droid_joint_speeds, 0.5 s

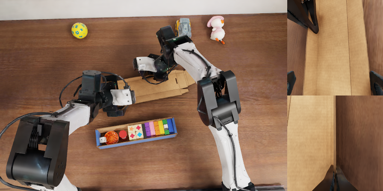R joints 19 146 119 -55 -35 -79, 457 9 17, -8 60 -80, 99 16 2, 3. L joints -12 104 45 8 27 71, 382 94 42, 46 -56 -69, -87 -13 -48, 100. Camera 33 30 896, 37 -1 -93, -3 -100 0

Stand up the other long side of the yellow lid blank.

[0.00, 0.00, 0.00, 0.00, -0.01, 0.01, 1.00, 0.00, 0.00, 0.00, -0.02, 0.00, 0.00, 0.00]
